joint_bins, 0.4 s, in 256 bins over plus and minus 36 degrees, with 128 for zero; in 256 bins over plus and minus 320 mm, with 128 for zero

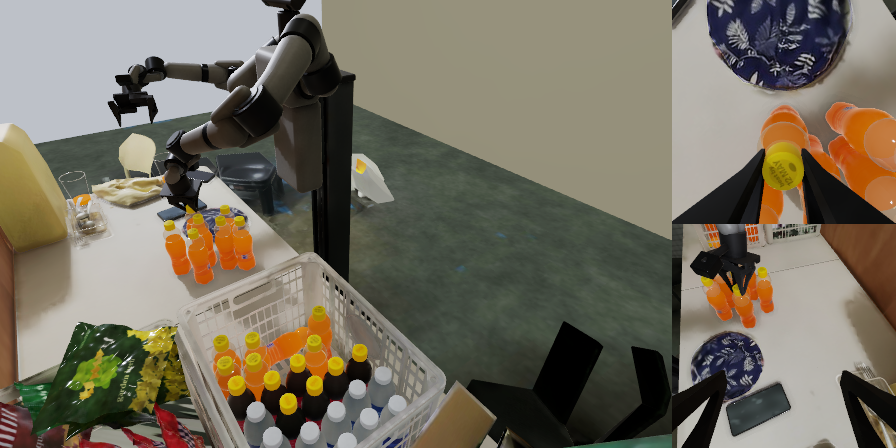R joints 36 78 61 -111 50 13 -90, 421 -353 353, 22 80 -56, 96 -27 0, 89. L joints -64 28 -86 -101 2 21 -56, 379 -42 168, -19 -23 -96, -78 63 1, 27. Torso joints 680. Base. Camera 575 1000 772, -47 -68 -56, -82 57 0

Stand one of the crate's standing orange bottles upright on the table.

128 128 128 128 128 128 128 252 128 127 128 129 127 129 129 128 128 128 128 128
